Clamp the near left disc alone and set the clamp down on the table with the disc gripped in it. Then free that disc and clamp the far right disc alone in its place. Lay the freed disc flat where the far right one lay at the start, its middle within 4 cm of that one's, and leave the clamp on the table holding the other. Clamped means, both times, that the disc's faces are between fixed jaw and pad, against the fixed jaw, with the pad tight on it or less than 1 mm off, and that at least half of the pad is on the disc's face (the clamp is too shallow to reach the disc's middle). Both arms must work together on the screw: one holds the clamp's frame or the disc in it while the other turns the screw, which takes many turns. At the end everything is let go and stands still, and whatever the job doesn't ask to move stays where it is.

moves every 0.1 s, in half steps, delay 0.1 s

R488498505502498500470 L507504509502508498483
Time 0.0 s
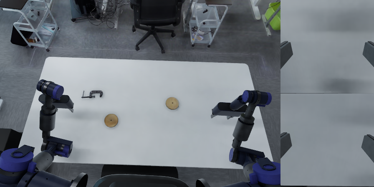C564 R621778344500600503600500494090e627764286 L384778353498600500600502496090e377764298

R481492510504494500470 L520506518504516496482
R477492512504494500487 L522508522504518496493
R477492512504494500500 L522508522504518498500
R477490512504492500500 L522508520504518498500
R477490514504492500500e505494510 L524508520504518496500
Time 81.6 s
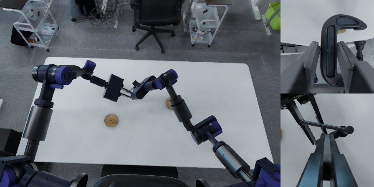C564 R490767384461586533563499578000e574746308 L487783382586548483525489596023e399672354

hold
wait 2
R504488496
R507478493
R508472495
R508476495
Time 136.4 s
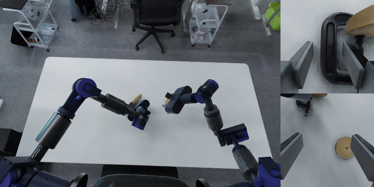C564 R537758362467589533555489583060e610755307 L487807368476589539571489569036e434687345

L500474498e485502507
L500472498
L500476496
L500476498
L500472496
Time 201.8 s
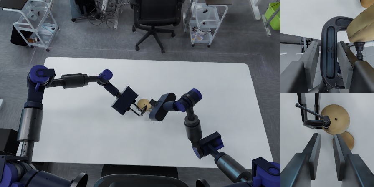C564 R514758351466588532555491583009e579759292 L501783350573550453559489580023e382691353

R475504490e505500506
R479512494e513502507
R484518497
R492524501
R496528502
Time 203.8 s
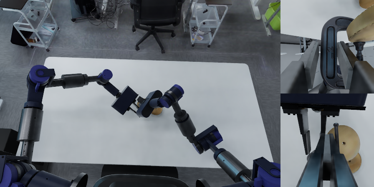C564 R499765359465588532556492582000e578755298 L501783351573550454558489580023e382691353

R514498521e520494520
R516496525e522492524
R518496527
R516498525
R509500515
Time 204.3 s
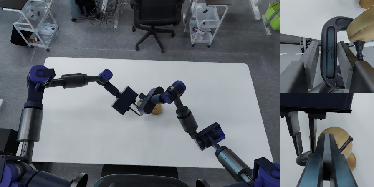C564 R501764364465588532556492583000e580754302 L501783351573550454558489581023e382691353

R515500507
R525500506
R518500504
R518504494
R521504488
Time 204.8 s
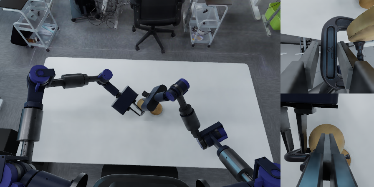C564 R505764366465588533556492583000e583754303 L501783351573550454558489580023e382691353

R525506486
R525506484
R525506484
R525504484
R525504484
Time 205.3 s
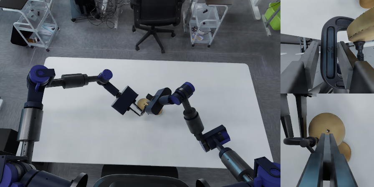C564 R511765362465588533556492583000e588757300 L501783351573550454558489580023e382691353

R519504488
R511506483
R508506475
R504504482
R495504484
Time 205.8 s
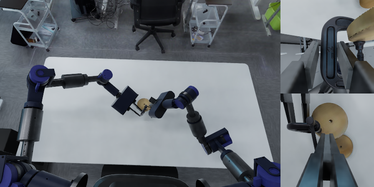C564 R515766358465588533556492583000e590759297 L501783351573550454558489580023e382691353

R486502479
R484504475
R484504475
R484504475
R479502484
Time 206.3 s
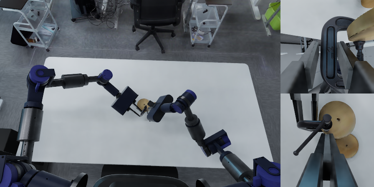C564 R512767352465588533556491582000e588761295 L501783350573550453559489580023e382691353

R475500492
R482498496
R482498506
R479496514
R475496514
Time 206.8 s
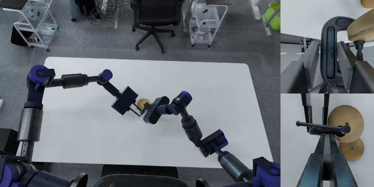C564 R507767351465588532556492583000e585760294 L501783350573550454559489580023e382691353

R475494514
R475494516
R475494516
R475496516
R481496512
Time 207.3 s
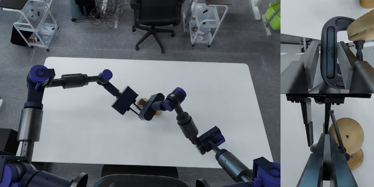C564 R501766355465588532556492583000e581757297 L501783351573550454558489580023e382691353

R489496517
R494496525e504486522
R496496518e508490519
R508498517
R514498521
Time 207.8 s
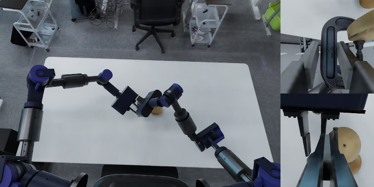C564 R498765359465588532555492583000e580754301 L501783351573550454558489580023e382691353

R516498525
R516498525
R516498525
R509498515
R515500507
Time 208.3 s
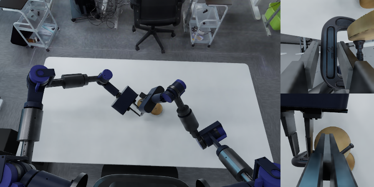C564 R502764365465588532556492583000e582753303 L501783351573550454558489580023e382691353

R525500506
R518500504
R518502494
R521504488
R525506486
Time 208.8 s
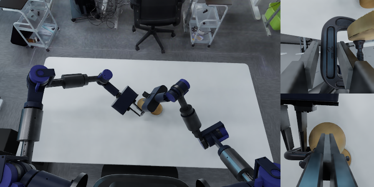C564 R506764365465588533556492583000e585754303 L501783351573550454558489580023e382691353

R525506484
R525506484
R525504484
R525504484
R519504488
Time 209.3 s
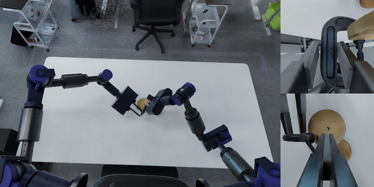C564 R513765361465588533556492583000e590757300 L501783351573550454558489580023e382691353

R513506483
R508506475
R504504482
R495504484
R486504479
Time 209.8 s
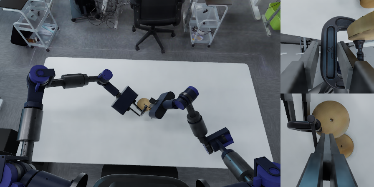C564 R515766357465588533556492583000e592759298 L501783351573550454558489580023e382691353

R484504475
R484502475
R484502475
R479502484
R473502490
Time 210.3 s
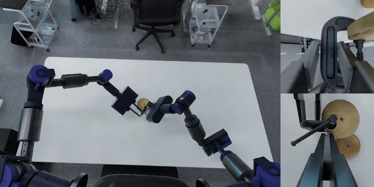C564 R511767351465588533556491583000e589760296 L501783350573550453559489580023e382691353

R482500496
R482496506
R479496514
R475496516
R475494514
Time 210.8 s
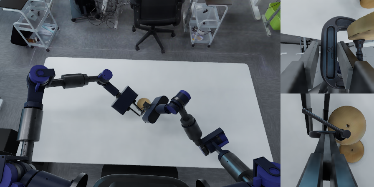C564 R506767352465588532556492583000e586759296 L501783351573550454558489580023e381691353

R475494514
R475496516
R477496516
R481496512
R487496517
